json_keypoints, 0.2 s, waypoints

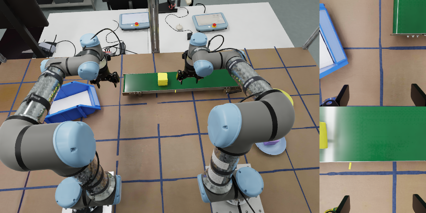R 568 -199 186, 0 1 -100, 0 -100 -1, 88. L 529 260 243, 0 0 -100, 1 -100 0, 87. Camera -124 -11 1096, 51 -1 -86, -5 -100 -2
{"right": {"points": [567.5, -199.9, 306.3, 567.5, -145.4, 186.7, 568.1, -253.0, 186.0]}, "left": {"points": [529.2, 260.1, 363.2, 529.5, 206.7, 243.1, 528.9, 313.9, 243.3]}}

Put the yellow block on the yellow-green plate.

{"right": {"points": [634.8, -100.4, 317.1, 635.3, -46.0, 197.5, 634.9, -153.3, 196.8]}, "left": {"points": [529.8, 259.5, 363.8, 530.1, 206.2, 243.7, 529.5, 313.4, 243.9]}}
